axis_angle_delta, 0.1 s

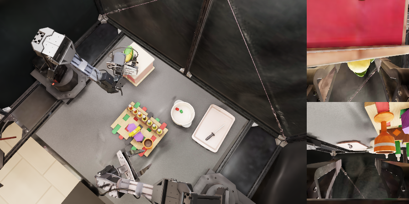R -55 -118 121, 78 -37 -51, 41 91 -2, 59. L 284 264 131, 89 38 -26, -39 92 0, 62. Camera -63 -174 1107, 22 18 -96, 61 -79 -1

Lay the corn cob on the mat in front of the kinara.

right position: 0.0 0.0 0.0; rotation: 0.41 -0.91 -0.13 0.2; gripper: 6.0
left position: 0.2 0.0 -0.1; rotation: 0.72 0.26 -0.65 0.3; gripper: 6.3
